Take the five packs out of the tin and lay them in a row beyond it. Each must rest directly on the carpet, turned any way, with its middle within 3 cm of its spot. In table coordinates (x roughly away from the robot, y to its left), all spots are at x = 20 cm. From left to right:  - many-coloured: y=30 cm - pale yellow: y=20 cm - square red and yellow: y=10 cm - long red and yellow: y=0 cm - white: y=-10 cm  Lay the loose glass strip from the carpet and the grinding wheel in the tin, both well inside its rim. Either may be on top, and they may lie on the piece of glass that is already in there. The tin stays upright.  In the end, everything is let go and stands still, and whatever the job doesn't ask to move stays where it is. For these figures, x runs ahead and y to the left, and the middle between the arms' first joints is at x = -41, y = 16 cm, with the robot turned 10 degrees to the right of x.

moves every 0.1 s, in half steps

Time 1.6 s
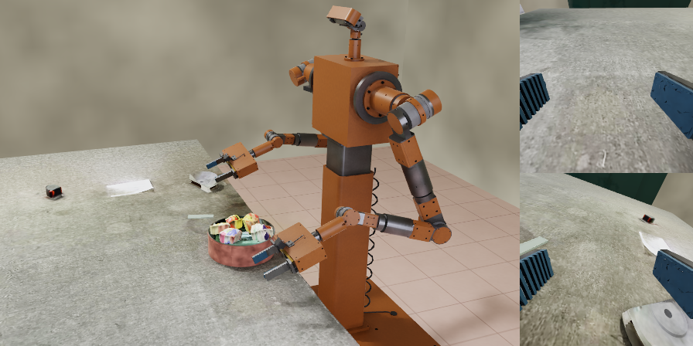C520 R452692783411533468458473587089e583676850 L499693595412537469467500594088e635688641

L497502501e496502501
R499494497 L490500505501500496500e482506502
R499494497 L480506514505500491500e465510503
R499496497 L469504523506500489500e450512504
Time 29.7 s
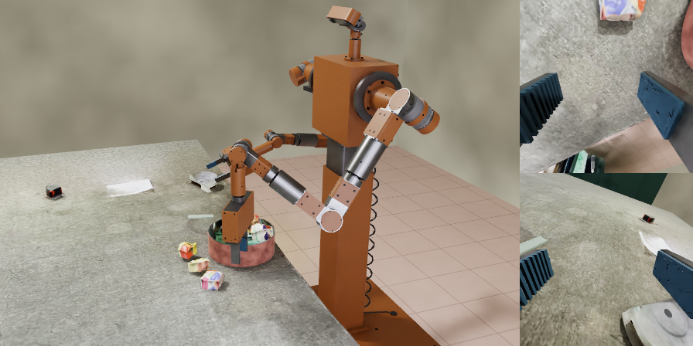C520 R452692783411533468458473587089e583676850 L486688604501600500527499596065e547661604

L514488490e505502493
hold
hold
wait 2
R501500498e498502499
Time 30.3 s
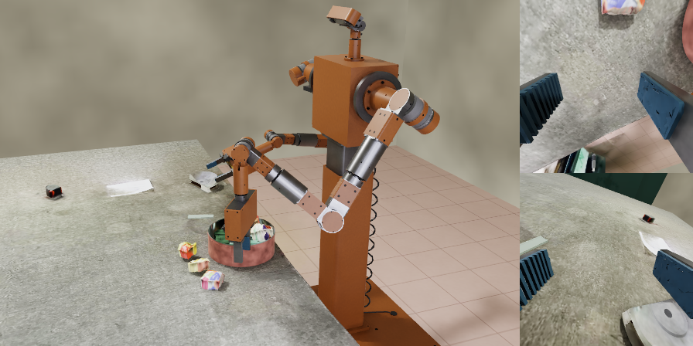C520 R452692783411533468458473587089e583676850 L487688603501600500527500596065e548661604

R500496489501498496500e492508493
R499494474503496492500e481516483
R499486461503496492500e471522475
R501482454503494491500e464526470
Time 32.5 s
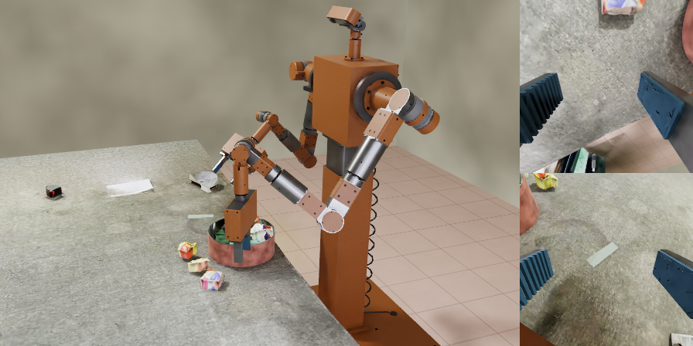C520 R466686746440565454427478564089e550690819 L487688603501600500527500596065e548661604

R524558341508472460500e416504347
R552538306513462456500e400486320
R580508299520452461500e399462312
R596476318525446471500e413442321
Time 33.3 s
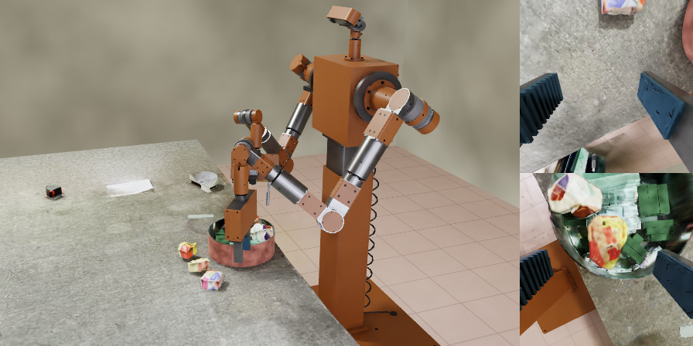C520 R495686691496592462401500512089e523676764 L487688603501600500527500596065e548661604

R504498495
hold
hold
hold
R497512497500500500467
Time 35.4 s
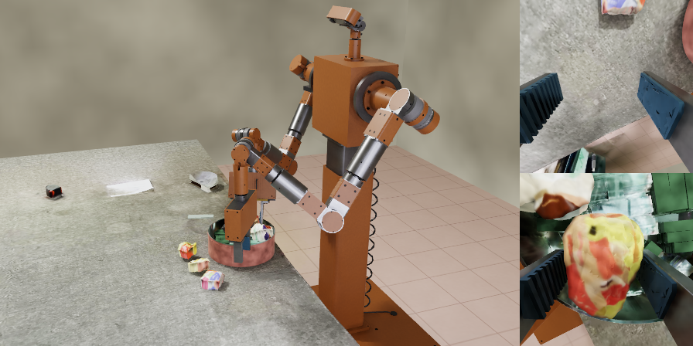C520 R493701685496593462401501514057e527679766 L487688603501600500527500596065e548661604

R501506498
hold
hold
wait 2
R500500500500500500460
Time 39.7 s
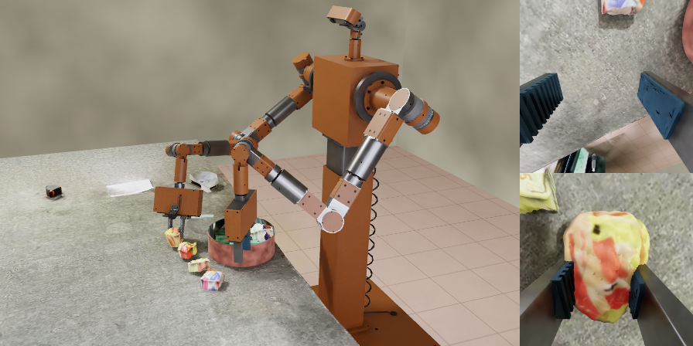C520 R428714683492593464403501525031e489656764 L487688603501600500527500596065e548661604

R497504503
hold
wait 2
R498502499500502500530
R498504499500502500530
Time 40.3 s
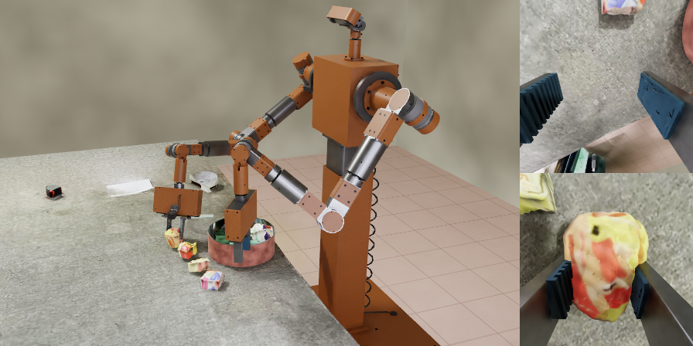C520 R428714683491593464403501526041e489656764 L487688603501600500527500596065e548661604

R500502500500500500525
R500500500500500500513
hold
hold
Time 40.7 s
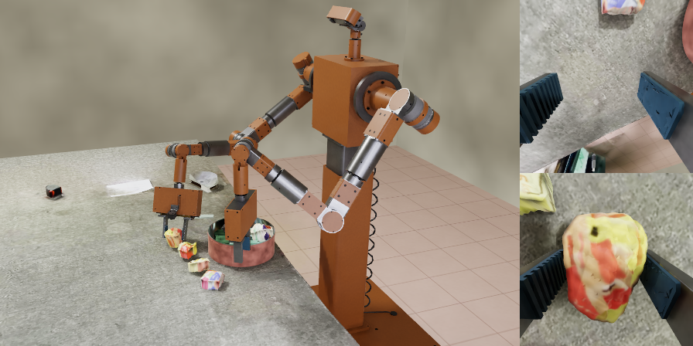C520 R428714683491593464403501526060e489656764 L487688603501600500527500596065e548661604

hold
R499458497e493490495
R499380497e479470488
R497362497e474464489
R496426499e487480495
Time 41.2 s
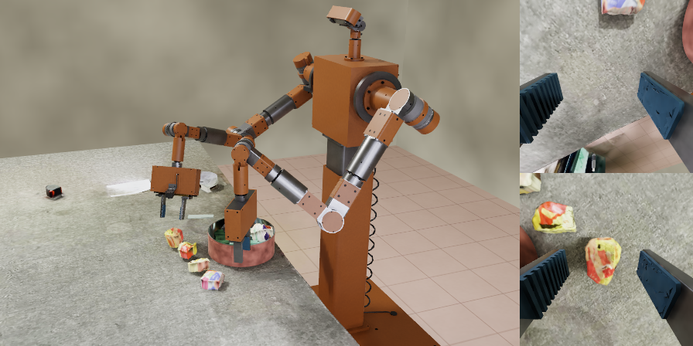C520 R427694683491593463403501526060e485651763 L487688603501600500527500596065e548661604

R497484501
hold
hold
hold
R508502496502496501500e503502497
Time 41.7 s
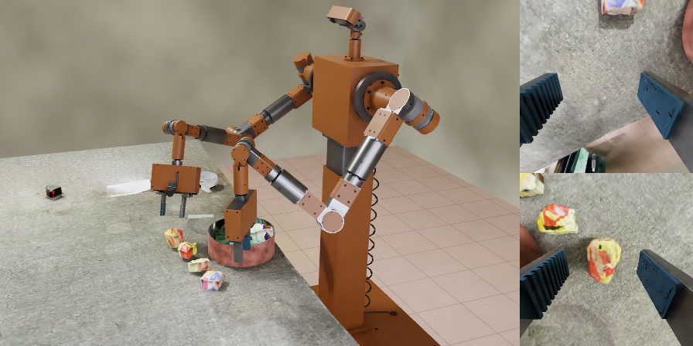C520 R427694683491593464403501526060e485651762 L487688603501600500527500596065e548661604

R525502490502486501500e507502492
R550502479504474499500e513502488
R574504471504460499500e518502479
R590504466504450499500e524502475
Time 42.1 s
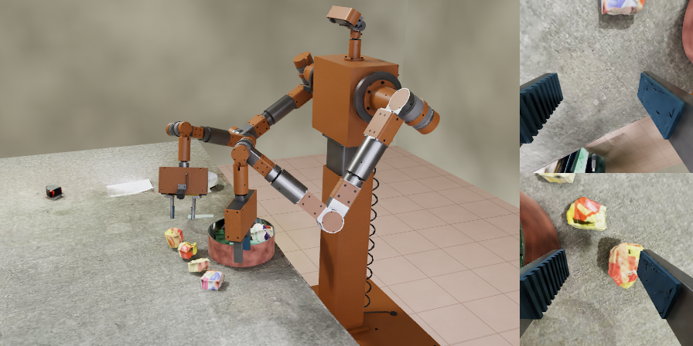C520 R438695679499594466400500503060e488651759 L487688603501600500527500596065e548661604

R606502465504442499500e527502471
R616498465504436499500e531500466
R624496468503432499500e534500465
R627492471501428498500e535500466
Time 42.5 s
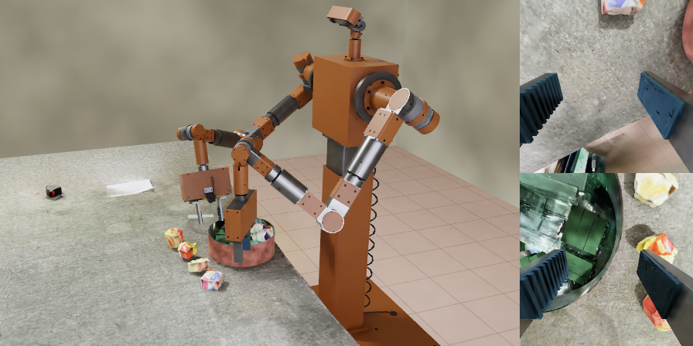C520 R463694673516595472411502455060e494651753 L487688603501600500527500596065e548661604

R624490478499428497500e535498468
R616488484497434497500e534500470
R606486489497438497500e533498473
R594486493495444496500e530498477
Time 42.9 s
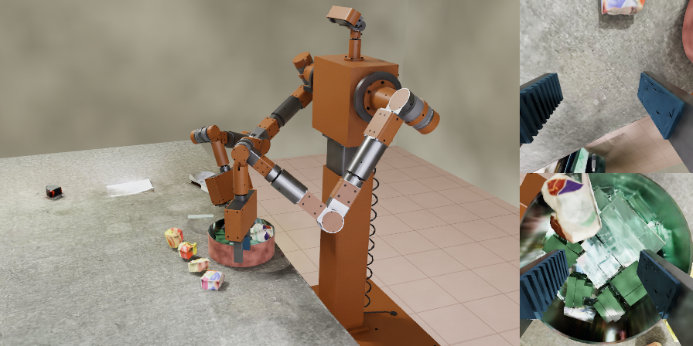C520 R487691670530594481442502418060e501651747 L487688603501600500527500596065e548661604

R576486495495456496500e526500481
R556490499497468497500e520500486
R532494499498480499500e512500491
R513498500498492499500e505500498
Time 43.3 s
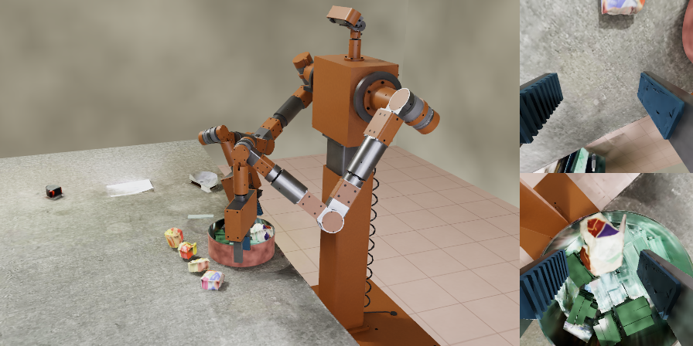C520 R496690670535593486460501408060e504651744 L487688603501600500527500596065e548661604

hold
hold
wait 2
R508530494e510510501
R528582487e530528506
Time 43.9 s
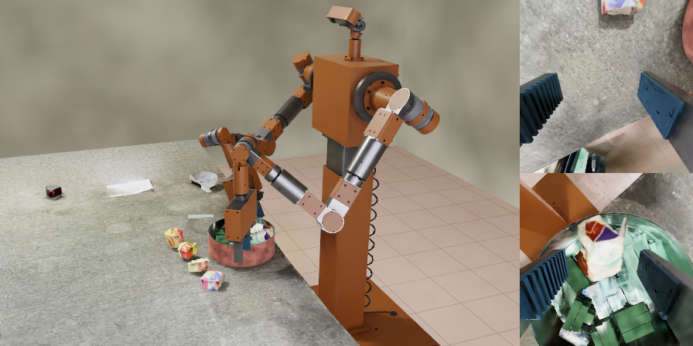C520 R498694668535592485461500408060e506652744 L487688603501600500527500596065e548661604

R538594490502498501500e535532508
R524550498e520516503
R506510500
hold
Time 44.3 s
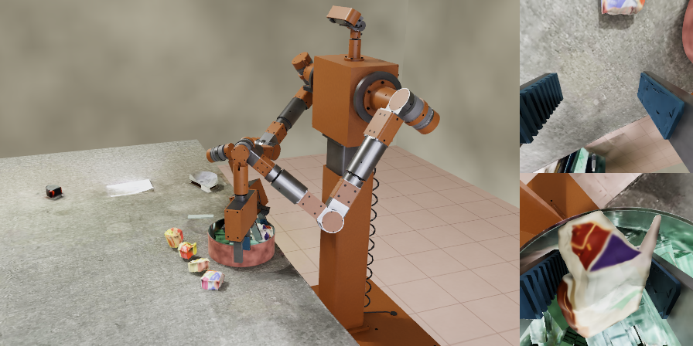C520 R502704668535593486462501407060e510656745 L487688603501600500527500596065e548661604

hold
hold
R500500500500500500460
R500500500500500500460
R500500500500500500460
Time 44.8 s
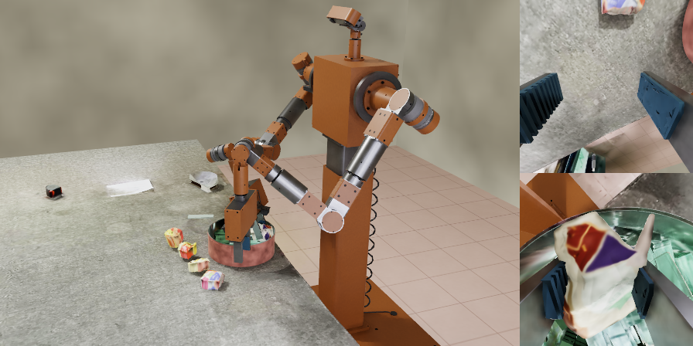C520 R502704668535593486462501407037e510656745 L487688603501600500527500596065e548661604

R500500500500500500462
R500500500500500500467
R500500500500500500467
R500500500500500500467
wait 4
R486486504500504500490e491496501
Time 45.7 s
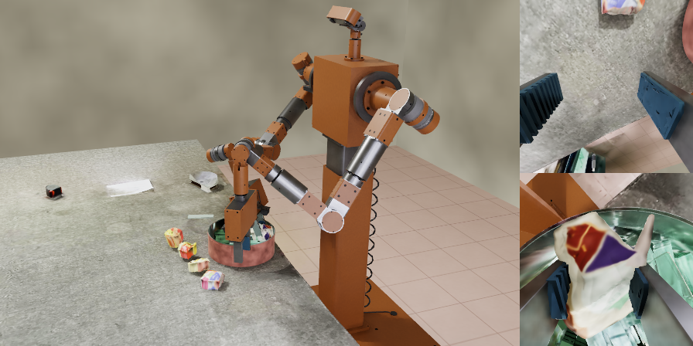C520 R502703668535593486462501407034e509655745 L487688603501600500527500596065e548661604

R456446512500520500490e472488507
R422404523500536500490e453480513
R405384534500542500490e443474516
R415392538497538501490e448476515
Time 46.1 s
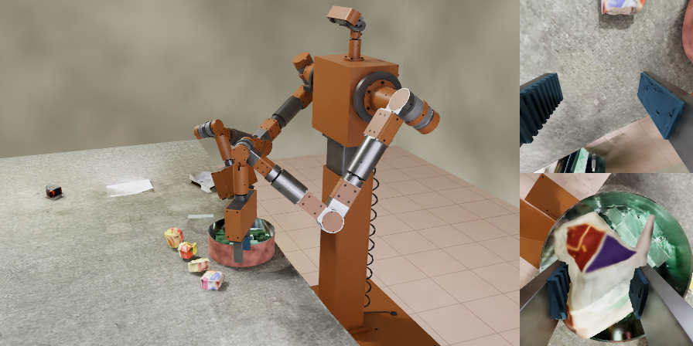C520 R487684673531593479441501419034e502652747 L487688603501600500527500596065e548661604

R445426529497526501490e466484513
R479470512500510500490e485492505
R495494502
hold
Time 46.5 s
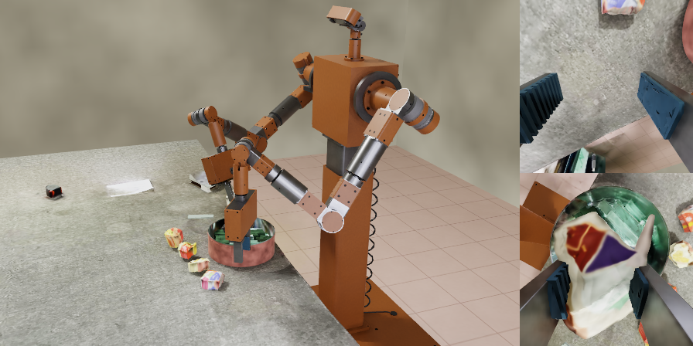C520 R482678676529593476434501425034e497650749 L487688603501600500527500596065e548661604

hold
hold
R480508502500510500490e495504507
R433526510500534500490e483508524
R374546526503562499490e467514546
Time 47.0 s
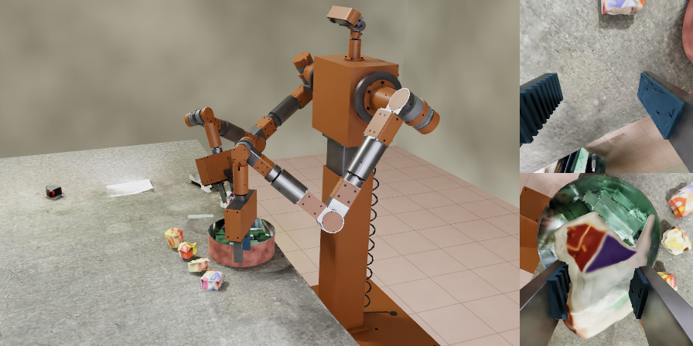C520 R473681677524593471422501437034e495651752 L487688603501600500527500596065e548661604

R323562552503582499490e454516564
R294570578502594501490e449518577
R290570602502596501490e452516583
R310560611500586500490e458512576
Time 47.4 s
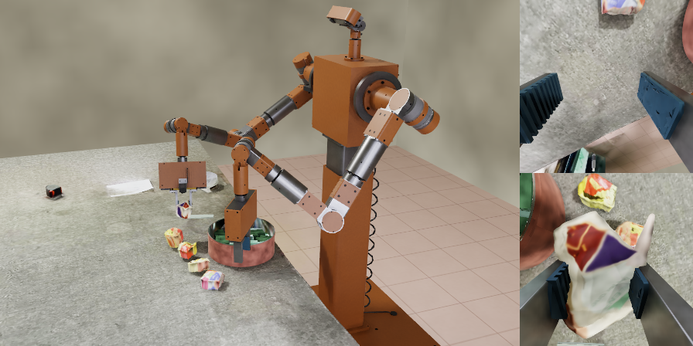C520 R431695693501593463400501500034e486654767 L487688603501600500527500596065e548661604

R351544604497568501490e469508563
R411526570499542502490e482506540
R468510531500516500490e492502516
R494502506
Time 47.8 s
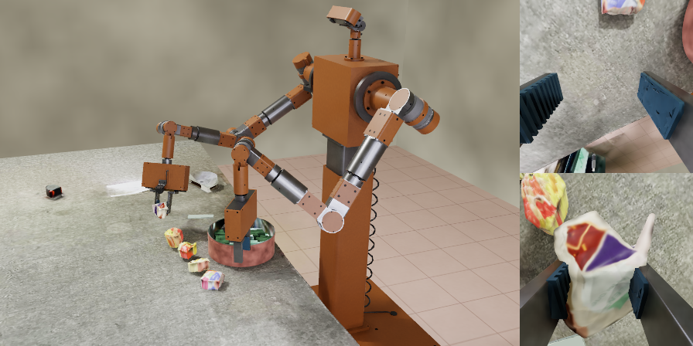C520 R415700706491593465404500526034e482656775 L487688603501600500527500596065e548661604

hold
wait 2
R499532497e506506500
R499592497e517520506
R506606502e519524507
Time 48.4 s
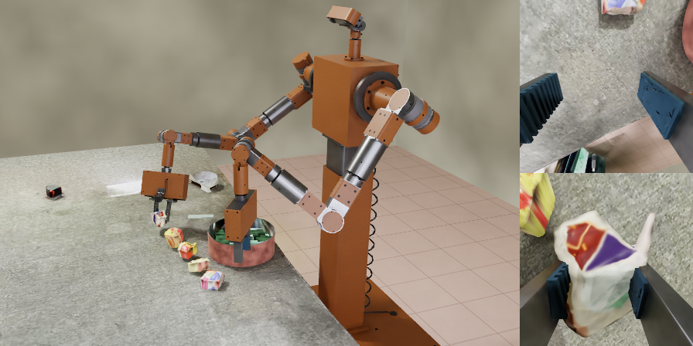C520 R414711705490593464404500527034e484658775 L487688603501600500527500596065e548661604

R507556505e511512504
R502512501
hold
hold
hold
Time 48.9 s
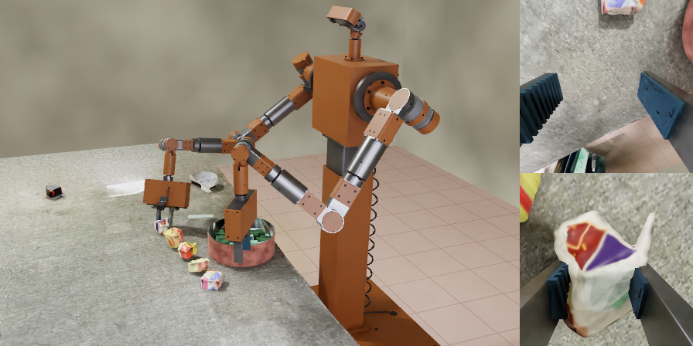C520 R415716706491593465404500526034e485660776 L487688603501600500527500596065e548661604

R500502500500500500527
R500504500500500500527
R500502500500500500522
R500500500500500500510
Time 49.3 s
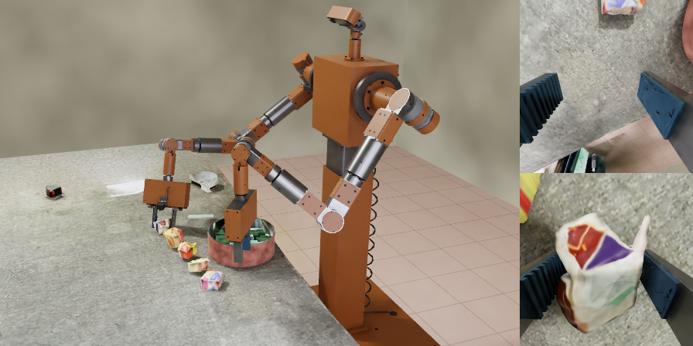C520 R415716706490593464404500526060e485660776 L487688603501600500527500596065e548661604

hold
hold
R503478503501504498500e498498499
R512438513504514495500e499498497
R512430515503518497500e499498497
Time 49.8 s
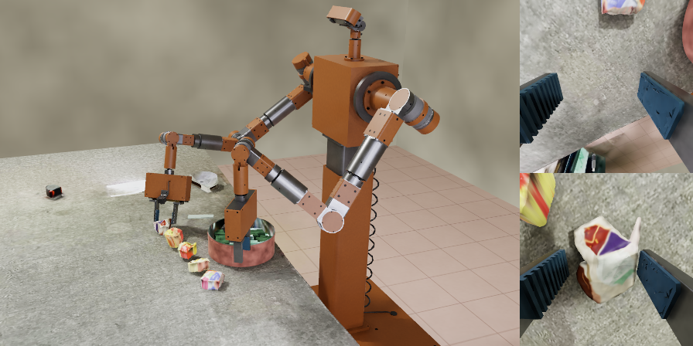C520 R416708707490594466405502532060e485659776 L487688603501600500527500596065e548661604

R504464506500510500500e500500500
R500492500
hold
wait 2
R503502503501502498500e500500500
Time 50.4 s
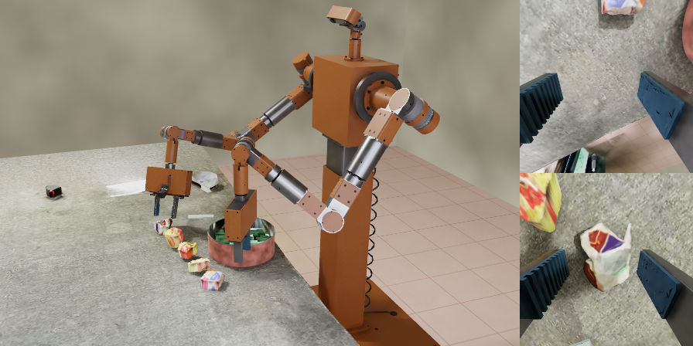C520 R417705707489594466406502535060e485659776 L487688603501600500527500596065e548661604

R507502509503508497500e502502501
R514506515505516493500e506508502
R522508523506522489500e509510503
R530510530507530487500e514514503
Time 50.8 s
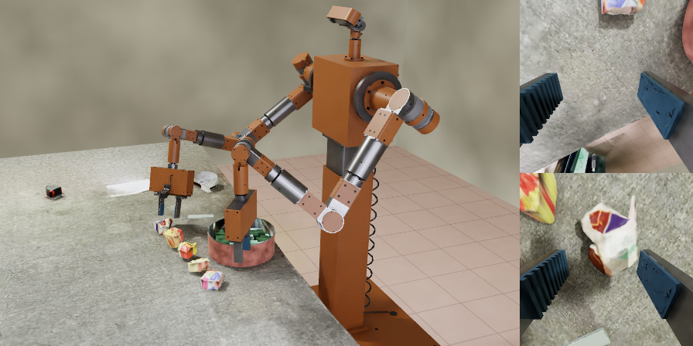C520 R420706711491595471413507548060e486661776 L487688603501600500527500596065e548661604

R533510533509536486500e518518504
R537512539510542484500e518518504
R540510542510546484500e521520507
R543510545511548487500e523522508
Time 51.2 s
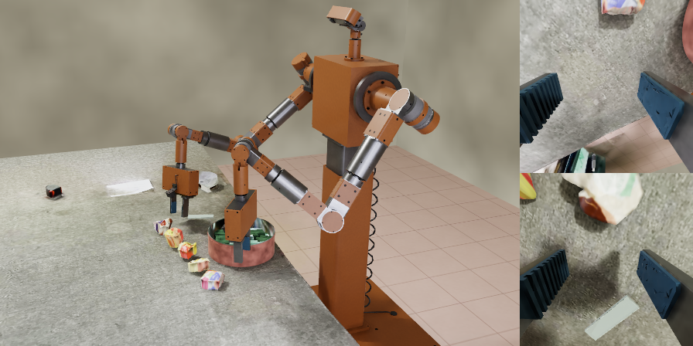C520 R428708720495598481434511574060e490665777 L487688603501600500527500596065e548661604

R543506547513550488500e523522506
R543506545513550488500e521520505
R544504543512550489500e521520507
R542504543512548491500e523520508
